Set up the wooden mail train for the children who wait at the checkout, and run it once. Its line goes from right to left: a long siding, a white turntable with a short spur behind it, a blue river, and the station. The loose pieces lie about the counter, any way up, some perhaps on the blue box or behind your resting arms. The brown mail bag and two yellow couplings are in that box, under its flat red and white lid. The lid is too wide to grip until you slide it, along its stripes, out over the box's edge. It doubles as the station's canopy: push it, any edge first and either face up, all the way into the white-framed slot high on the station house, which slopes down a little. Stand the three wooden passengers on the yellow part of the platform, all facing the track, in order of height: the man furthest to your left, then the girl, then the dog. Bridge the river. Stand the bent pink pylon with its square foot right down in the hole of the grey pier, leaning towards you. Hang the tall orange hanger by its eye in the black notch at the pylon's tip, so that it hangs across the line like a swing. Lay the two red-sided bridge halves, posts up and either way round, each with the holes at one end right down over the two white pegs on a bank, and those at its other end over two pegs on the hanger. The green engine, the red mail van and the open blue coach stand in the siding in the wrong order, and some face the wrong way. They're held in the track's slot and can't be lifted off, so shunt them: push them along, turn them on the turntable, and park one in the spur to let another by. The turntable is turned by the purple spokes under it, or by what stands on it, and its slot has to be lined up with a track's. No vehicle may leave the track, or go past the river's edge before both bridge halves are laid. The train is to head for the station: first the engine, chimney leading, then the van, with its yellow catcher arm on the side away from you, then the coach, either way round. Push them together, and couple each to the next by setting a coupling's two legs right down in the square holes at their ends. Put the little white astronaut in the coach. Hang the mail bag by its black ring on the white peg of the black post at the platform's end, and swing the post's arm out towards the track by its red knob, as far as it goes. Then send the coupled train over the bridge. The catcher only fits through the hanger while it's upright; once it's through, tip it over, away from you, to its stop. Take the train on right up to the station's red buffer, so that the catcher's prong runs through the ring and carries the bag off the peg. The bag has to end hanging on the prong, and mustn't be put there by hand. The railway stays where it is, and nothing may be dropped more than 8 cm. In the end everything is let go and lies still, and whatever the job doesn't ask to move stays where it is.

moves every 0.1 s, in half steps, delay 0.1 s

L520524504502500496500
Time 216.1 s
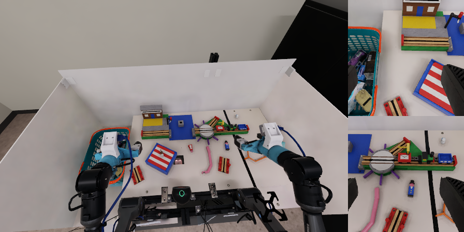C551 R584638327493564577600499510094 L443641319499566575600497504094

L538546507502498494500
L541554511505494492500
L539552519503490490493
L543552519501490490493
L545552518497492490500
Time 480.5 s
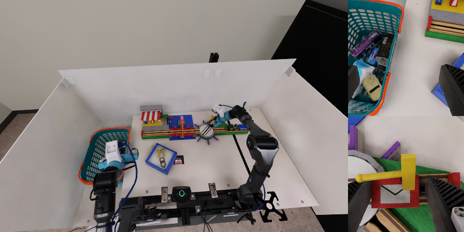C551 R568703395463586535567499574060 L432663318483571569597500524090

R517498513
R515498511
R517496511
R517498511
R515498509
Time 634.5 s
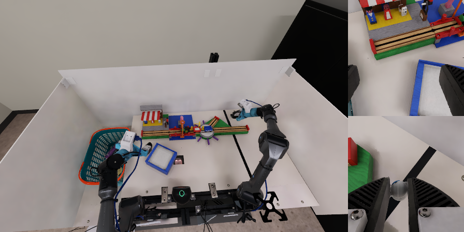C551 R604696406456575549574498568019 L452667335522565573596499471090

R427488462496484494490
R427490460496484494490
R425490458494482494490
R425490460494482494490
R425490458494482494490
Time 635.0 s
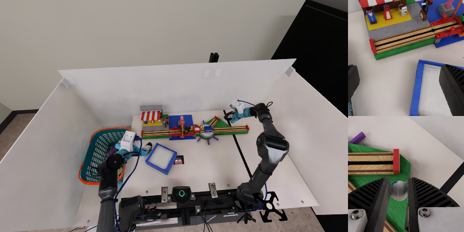C551 R588691398454578542564496577019 L452667335522565573596499471090

R423492456494484496490
R422494452492484495490
R422498452492484495490
R422502452492482495490
R427506454492484495490
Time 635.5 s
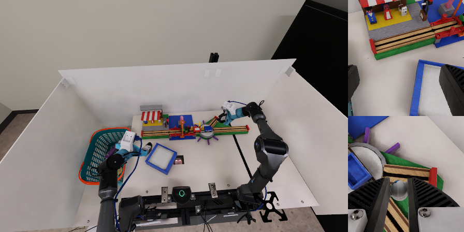C551 R572688389453581535554495584019 L452667335522565573596499471090

R449508466492488497490
R458516473492492497490
R464522475494492498490
R470526478494494498490
R470524480496494498490
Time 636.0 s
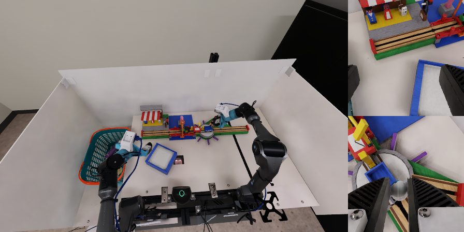C551 R562690383452583527547498588019 L452667335522565573596499471090

R477520488
R483516493500498498490
R486514495
R486514497500498498490
R486514497
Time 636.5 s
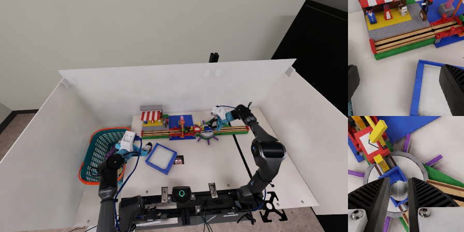C551 R558692380451584525544499590019 L452667335522565573596499471090

R486514497500498498490
R492512497
R496510500
R500508502
R500508502
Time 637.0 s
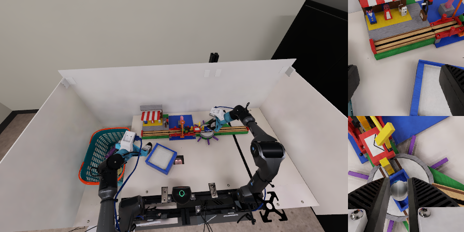C551 R557693379451584524543499590019 L452667335522565573596499471090

R500508502
R500508502
R500506502
R500504502
hold
hold
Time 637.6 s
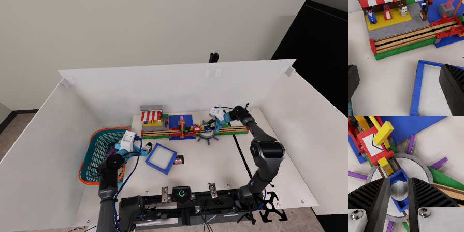C551 R557693380452584525543498590019 L452667335522565573596499471090

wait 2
R502502500505502514490
R506500502512504527490
R506496504517506535490
R505488510523506540490
R501486510518504527490
